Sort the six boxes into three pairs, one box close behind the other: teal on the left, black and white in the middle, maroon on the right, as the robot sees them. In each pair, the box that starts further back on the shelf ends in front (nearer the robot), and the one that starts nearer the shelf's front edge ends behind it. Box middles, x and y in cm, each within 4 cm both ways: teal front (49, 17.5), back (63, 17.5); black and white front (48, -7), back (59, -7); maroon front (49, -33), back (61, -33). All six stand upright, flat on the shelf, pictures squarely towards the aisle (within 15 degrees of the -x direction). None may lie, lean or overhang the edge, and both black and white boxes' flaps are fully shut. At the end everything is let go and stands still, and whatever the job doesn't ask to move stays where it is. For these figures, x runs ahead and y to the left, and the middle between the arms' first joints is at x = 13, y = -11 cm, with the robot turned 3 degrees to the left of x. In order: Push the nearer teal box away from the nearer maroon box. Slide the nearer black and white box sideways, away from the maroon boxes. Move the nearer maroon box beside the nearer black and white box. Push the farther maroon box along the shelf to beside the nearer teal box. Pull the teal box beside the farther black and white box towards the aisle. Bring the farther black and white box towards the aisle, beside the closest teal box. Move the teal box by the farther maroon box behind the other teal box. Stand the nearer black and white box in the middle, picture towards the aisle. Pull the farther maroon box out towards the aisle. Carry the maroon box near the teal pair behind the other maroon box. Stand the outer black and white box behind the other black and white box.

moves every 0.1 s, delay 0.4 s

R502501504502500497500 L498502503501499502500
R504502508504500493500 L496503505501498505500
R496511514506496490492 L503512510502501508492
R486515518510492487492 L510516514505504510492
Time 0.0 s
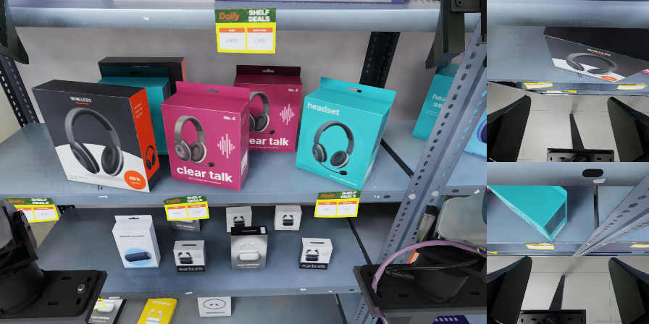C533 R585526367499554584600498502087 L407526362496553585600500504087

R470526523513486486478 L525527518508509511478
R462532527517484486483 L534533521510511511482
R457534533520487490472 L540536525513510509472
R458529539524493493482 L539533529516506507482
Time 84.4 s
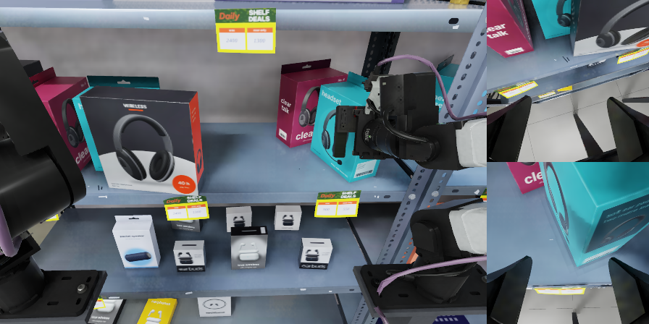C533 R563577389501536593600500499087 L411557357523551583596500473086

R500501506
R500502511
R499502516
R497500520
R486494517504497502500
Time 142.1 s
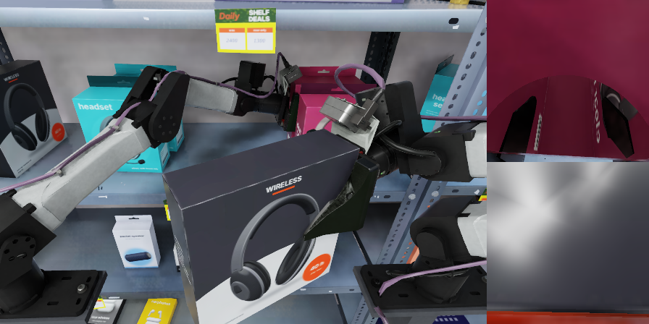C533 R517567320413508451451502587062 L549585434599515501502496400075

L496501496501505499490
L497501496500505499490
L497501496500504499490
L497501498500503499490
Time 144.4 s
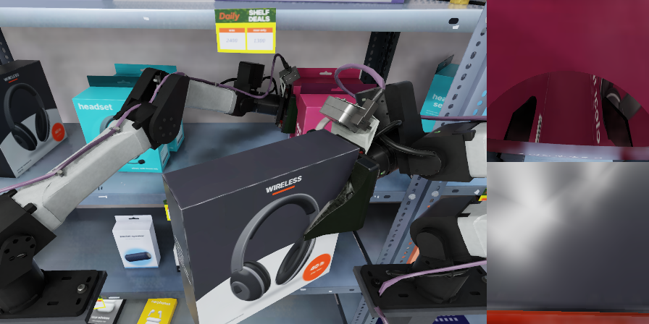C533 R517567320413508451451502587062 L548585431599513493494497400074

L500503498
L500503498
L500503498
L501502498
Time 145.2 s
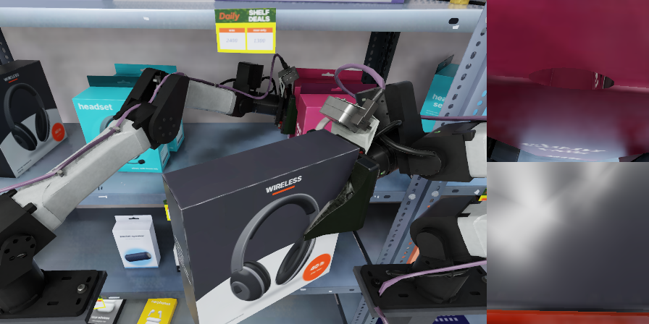C533 R517567320413508451451502587062 L548585432599513495495497400086

L501499498
L501499498
hold
L496499497501503500500
L492499496501505500500
L486498498502505499500
L481494499503506499500
L474489502503505498500
L472482503504505497500
L470473503507504495500
L470461505511504493500
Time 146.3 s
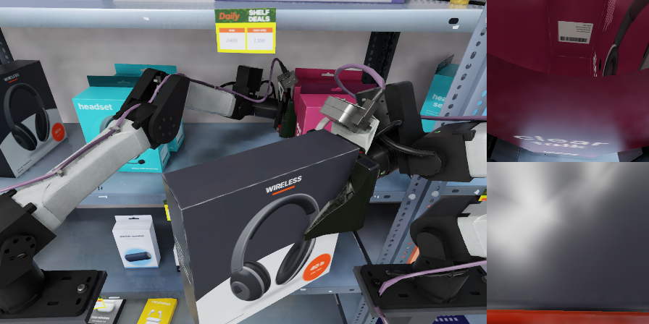C533 R517567320413508451451502587062 L545590431599515493494495400086

L473449511517501489500
L476442518521498486500
L485447516523491482500
L493453512523486480500
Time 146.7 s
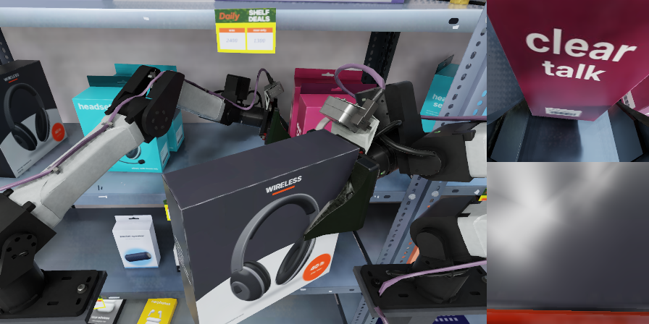C533 R517567320413508451451502587062 L535596432598517493495489401086

L496458505521476478500
L495455505520468476500
L494455484515465479500
L493453469512465481500
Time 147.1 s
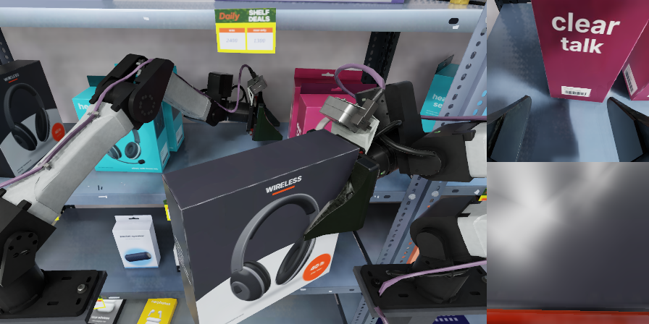C533 R517567320413508451451502587062 L527592436600508502502501400086

L487449459509470486500
L483446462509475489500
L474448466507482493500
L469453467505488496500
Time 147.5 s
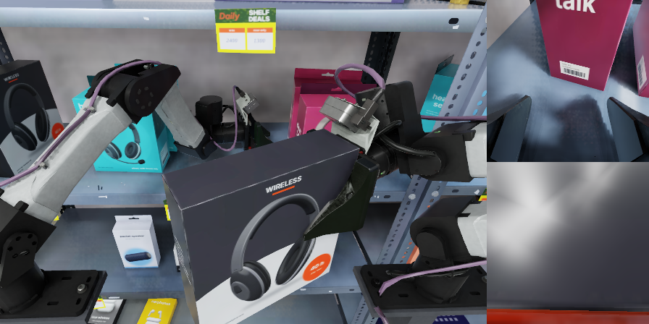C533 R517567320413508451451502587062 L523600427595502532532502405086

L458461462502495499500
L451466456500500501500
L439470456499503502500
L429471460498504501500
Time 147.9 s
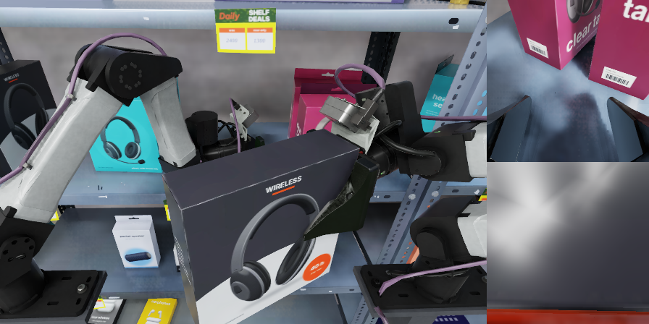C533 R517567320413508451451502587062 L516596409587505548548501412086

L426476465496504500500
L428484465494504499500
L433490469493501498500
L435495472492499497500
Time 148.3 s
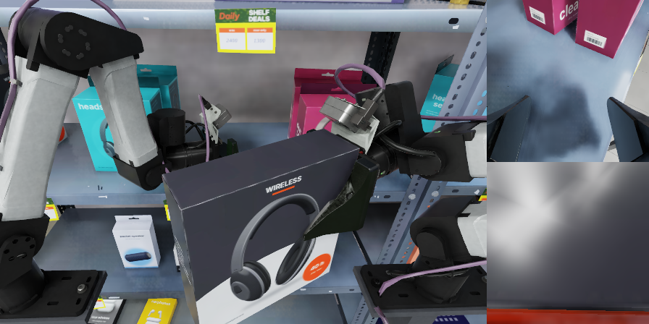C533 R517567320413508451451502587062 L495592394585514551552496414086

L436494481493495496500
L436494488493491495500
L435493493495487494500
L434494496495485494500
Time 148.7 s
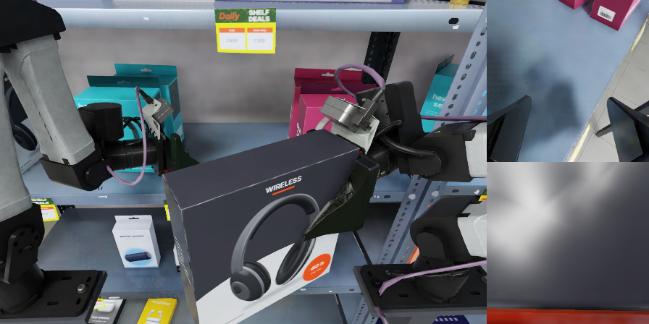C533 R517567320413508451451502587062 L468588387581518556559488420086

L431494498497481495500
L428493500498479496500
L424491499500477498500
L419490500501476500500
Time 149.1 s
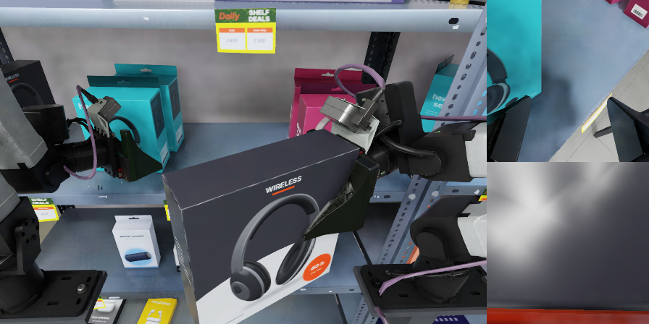C533 R517567320413508451451502587062 L442587387567517572575481436086

L416486500503476503500
L412481503505476506500
L416478503506479508500
L420478502505482509500
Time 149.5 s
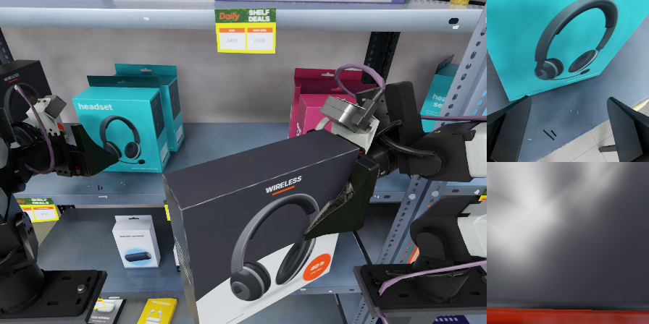C533 R517567320413508451451502587062 L414586388539518590591477465086

L427482502503485509500
L432483502502487509500
L438484503502489510500
L440484503501490509500
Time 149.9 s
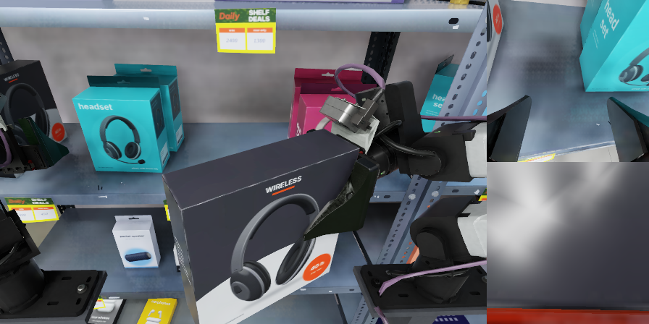C533 R517567320413508451451502587062 L386581388511515598598484492086

L450486503501492508500
L459487503501493507500
L472492503501496505500
L479494502500497504500
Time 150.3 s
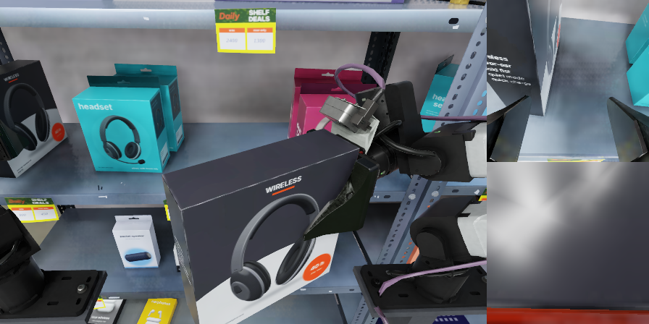C533 R517567320413508451451502587062 L366576388496512599600492505086

L485494502500498504500
L489494501500499504500
L491495501500499503500
L491495501
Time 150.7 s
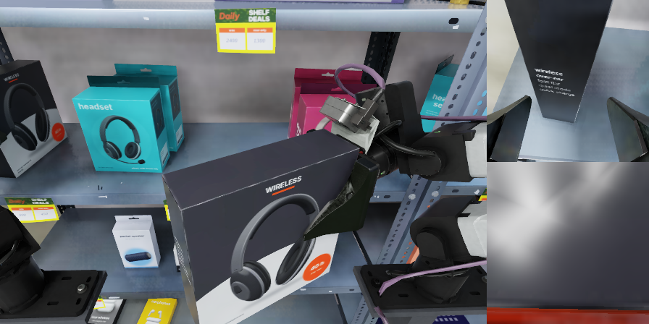C533 R517567320413508451451502587062 L357574389490511599599495510086

L491494501
L491494501
L493495501
L496498501
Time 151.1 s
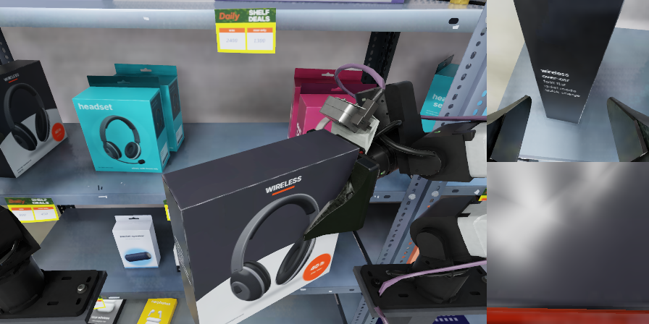C533 R517567320413508451451502587062 L356574389490512599599496511086

hold
hold
hold
hold
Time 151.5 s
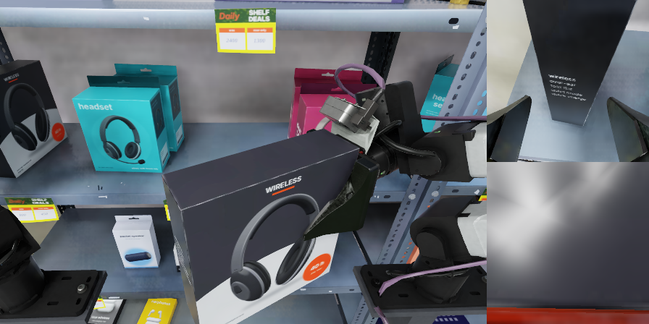C533 R517567320413508451451502587062 L354573389489511599599499511086

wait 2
L500499504500502500500
L501499508500503500500
L502499518500505500500
L504501527500506500500
L506501535500508500500
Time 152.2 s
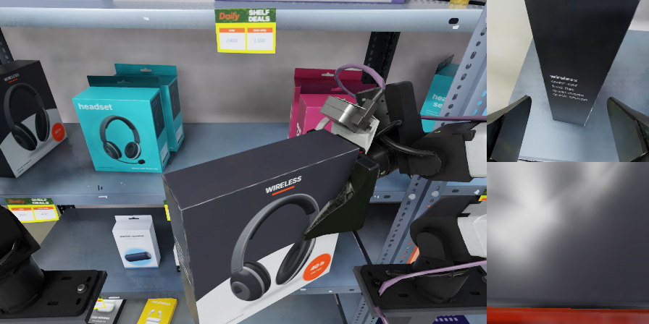C533 R517567320413508451451502587062 L354573389489511599599499511086

L506502538500508499500
L505501534500507499500
L504501531500506499500
L505501522500505498500
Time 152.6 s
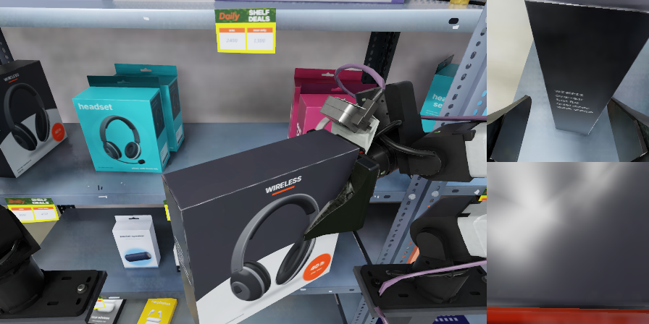C533 R517567320413508451451502587062 L353573396493511599600499507086

L505501516500504498500
L505502508499502498500
L505501505
L505501504
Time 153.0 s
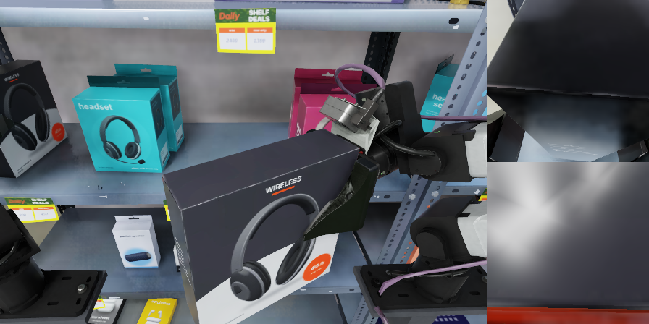C533 R517567320413508451451502587062 L352573406500510599600500500086

L505501504
L505500504
L505500504
L505500503
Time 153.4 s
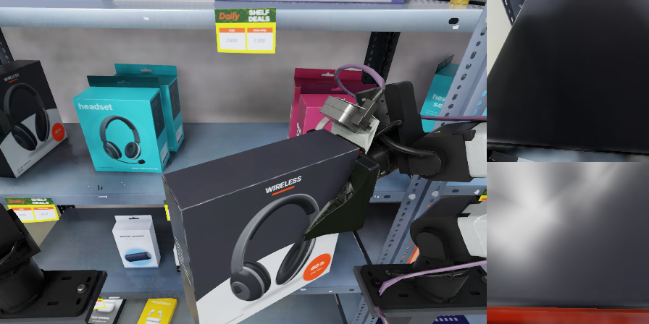C533 R517567320413508451451502587062 L352573407501511599600499499086

L503500502
hold
hold
hold
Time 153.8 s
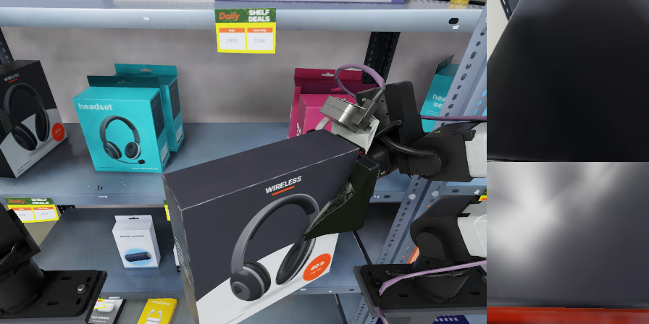C533 R517567320413508451451502587062 L353573408502511599600499498086

L501498500500500499460
L501497500500500500460
L511501493498507499460
L520506484496514499460
L528500468496520499460
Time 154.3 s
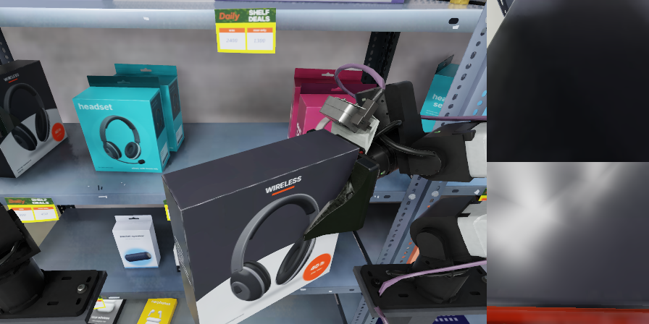C533 R517567320413508451451502587062 L354573408502511599600499498071

L537494454497525499460
L540486438499523498490
L544481430501520498490
L547479431503515499490
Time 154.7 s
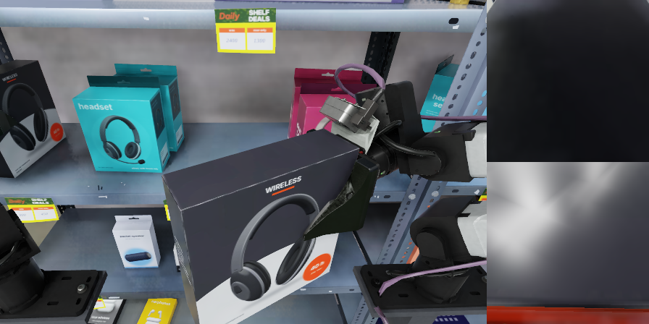C533 R517567320413508451451502587062 L355573407507513599600501493062

L548477435505510500490
L552479442507506501490
L555479446509503502490
L557479451510500502490
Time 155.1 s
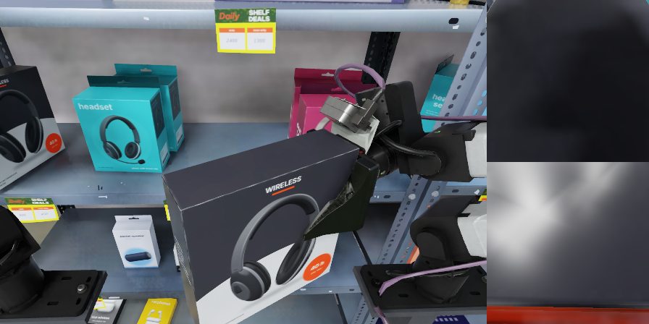C533 R517567320413508451451502587062 L360571388518518597598497482062

L558478456511497501490
L561479463512496500490
L564480470512495499490
L568481481511496498490
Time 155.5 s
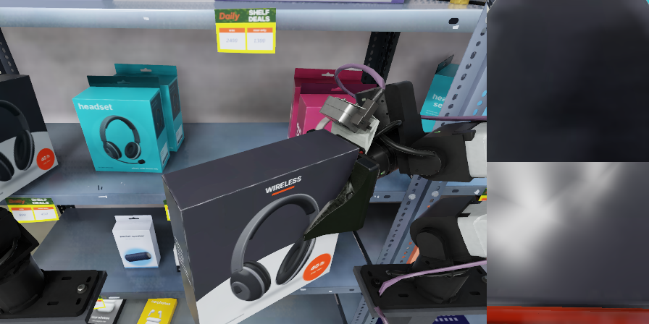C533 R517567320413508451451502587062 L369569369512523597599499488062

L571482489510497497490
L575483501509506496490
L575485509509513494490
L574487514510522493490
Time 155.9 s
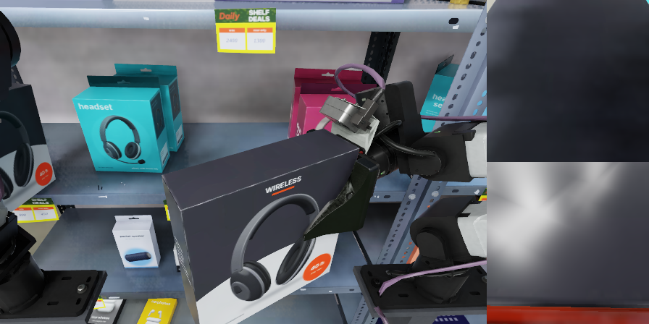C533 R517567320413508451451502587062 L382568356502525597600504497062

L575488516511527493490
L573487517512534491490
L571487516512538491490
L568486516511541489490
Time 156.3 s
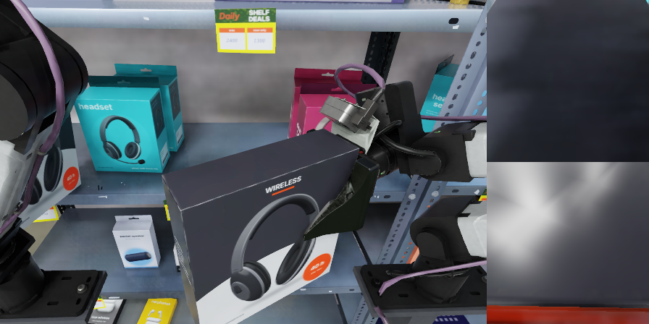C533 R517567320413508451451502587062 L401567356514527595598509483062

L563482518512542489490
L555479520511538488490
L549476523510534487490
L542473526510527487490
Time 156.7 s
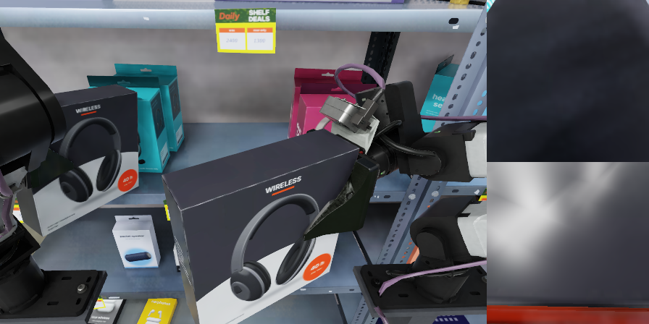C533 R517567320413508451451502587062 L425568359557526578579509440062

L540470527510524487490
L539469527510520488490
L539468527510519490490
L539469530511513492490
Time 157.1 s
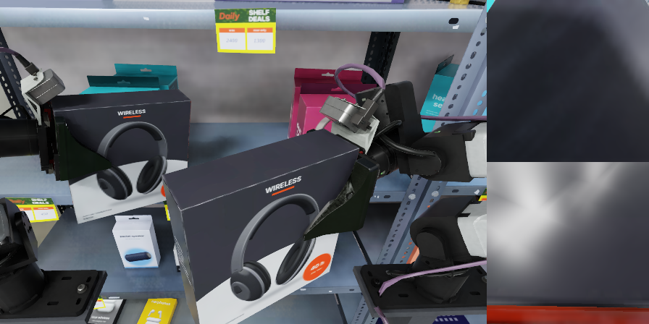C533 R517567320413508451451502587062 L441568365584524549550505413062

L538470534512507494490
L539471543513497494490
L539472551513488494490
L542476555512480492490
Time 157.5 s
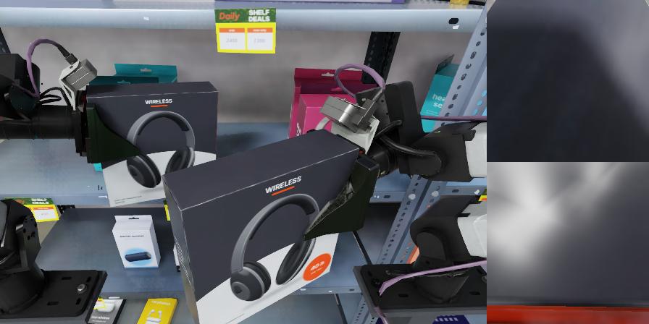C533 R517567320413508451451502587062 L453567373592519534535499406062

L543476557513474491490
L541475553515473491490
L537475550514472491490
L526477543512475492490
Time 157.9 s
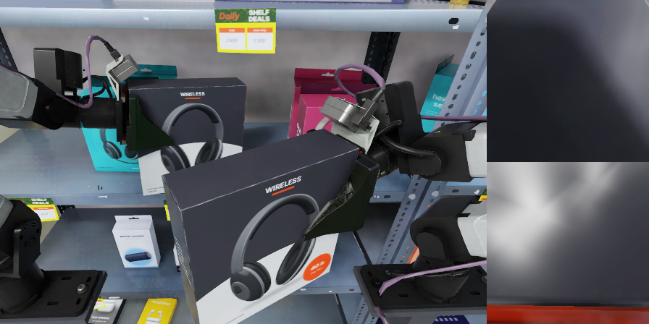C533 R517567320413508451451502587062 L467569384590520537539495408062

L518479537510478493490
L507479528509483493490
L503480523508487494490
L498479518508490495490
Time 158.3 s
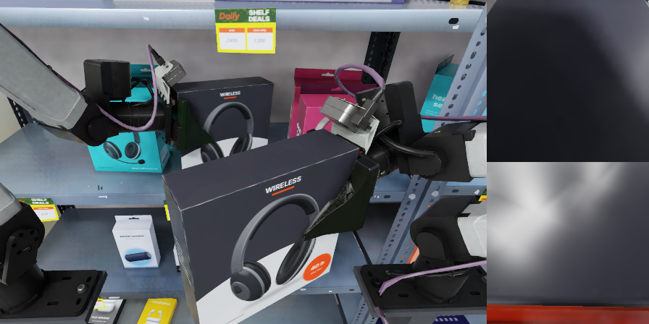C533 R517567320413508451451502587062 L484572393583518553554498416062

L497479515508492495490
L496479513508494496490
L496479513509495496490
L496479513509495496490
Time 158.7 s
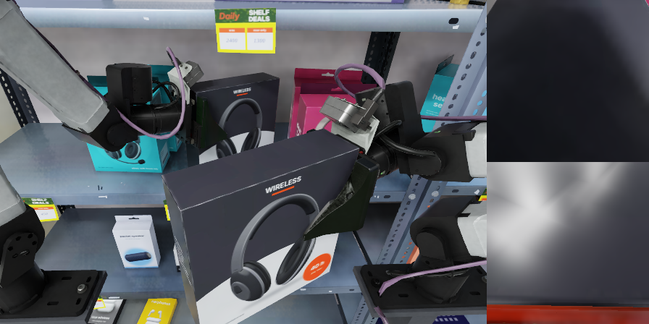C533 R517567320413508451451502587062 L487572397578516561562498421062

L496479512509495496490
L497479511508496496490
L498479509508497496490
L500479506508499496490
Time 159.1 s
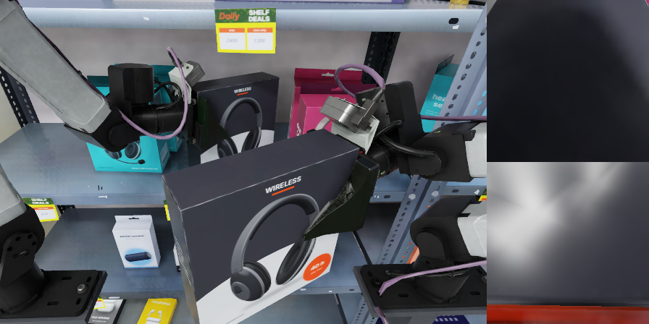C533 R517567320413508451451502587062 L487572398577516562563498422062

L502480504508500496490
L503480503507502496490
L504480502507502496490
L504481501507503497490
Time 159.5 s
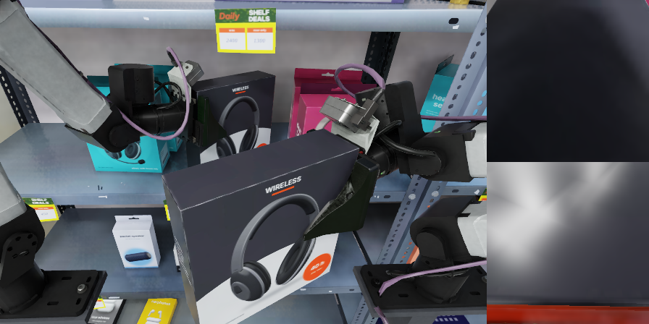C533 R517567320413508451451502587062 L486572399574516566567498425062

L504482501506502497490
L504485500505502498490
L504488500504502498490
L503491499503502499490
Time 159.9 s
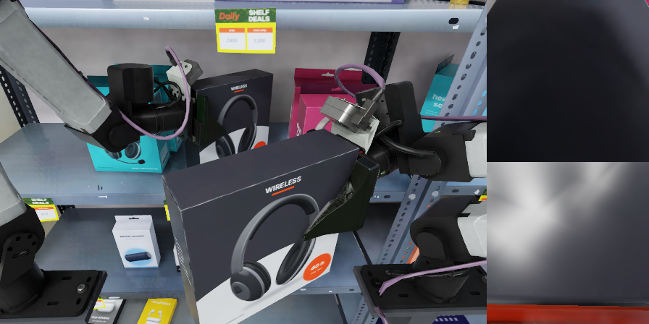C533 R517567320413508451451502587062 L485571400573514567568499426062

L502494498
L502497498
L501498498
L500498499
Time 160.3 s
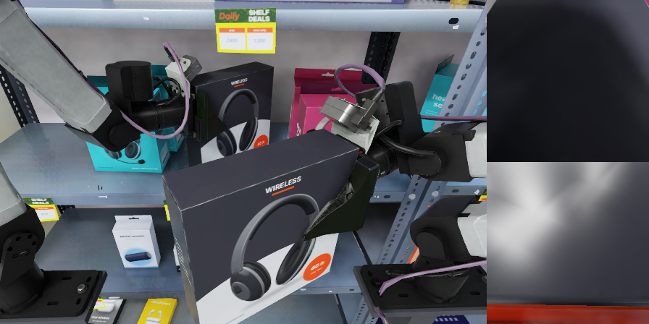C533 R517567320413508451451502587062 L486568401574510567567501426062

L500498499
L500498499
hold
hold
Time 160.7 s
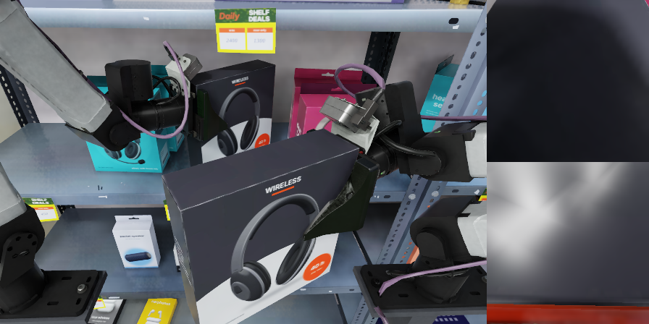C533 R517567320413508451451502587062 L486568401575510566566501425062

hold
L500502500
L500503500
L500503500
L500506499498501501490
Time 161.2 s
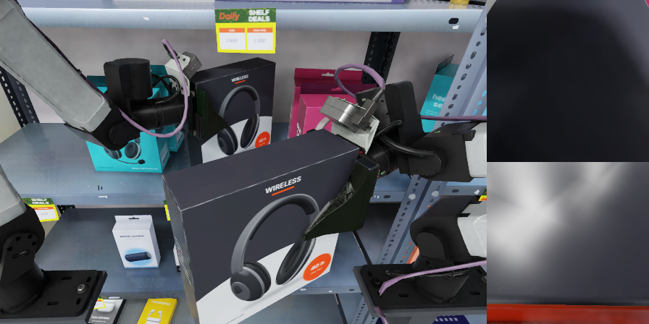C533 R517567320413508451451502587062 L486567401575509566566501425062

L501509499
L502514498497503502490
L503519497496504502490
L503521497496504502490
L502523498496503503490
L501521500496502502490
L500518500497501502490
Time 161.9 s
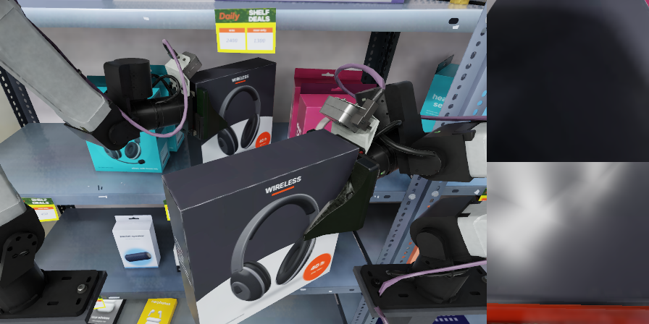C533 R517567320413508451451502587062 L487567400576509565565501424062

L499515501497500502525
L499514501498500501525
L499515501498500501523
L497530497492500505500
